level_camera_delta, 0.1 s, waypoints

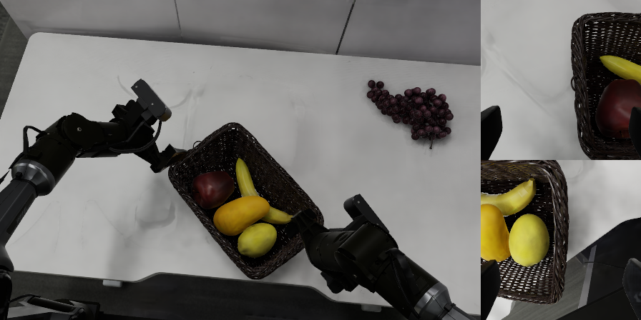R 121 773 144, -18 96 20, 61 27 -74, 92. L -141 768 356, 51 79 33, 62 -7 -78, 92. Camera 937, 0 93 37, 100 0 0

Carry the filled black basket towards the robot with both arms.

R509504493497502498508 L492510497499501503508
